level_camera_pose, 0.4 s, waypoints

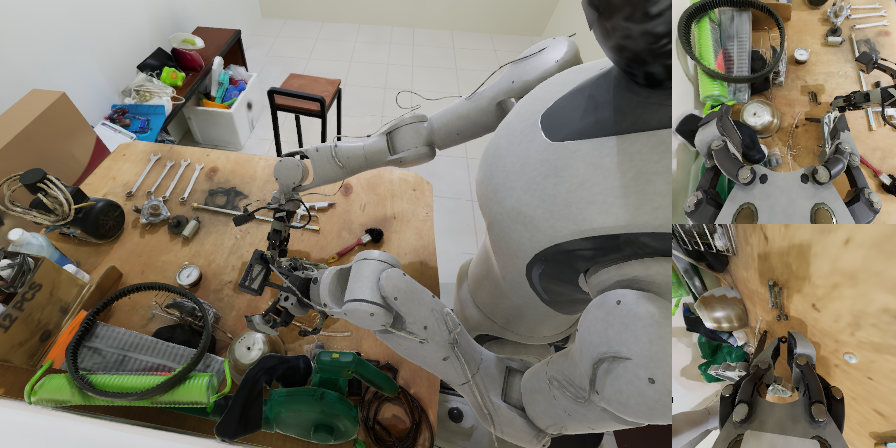R -171 774 424, -24 70 -68, 10 71 70, 9. L -141 584 241, -80 56 20, 24 -1 97, 120. Camera 812, 0 82 57, 100 0 0
R457693356476570432510571570009 L465646310420556520524499597120

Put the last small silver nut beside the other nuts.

R456696352476569432509572569000 L465646310420556520524499597121
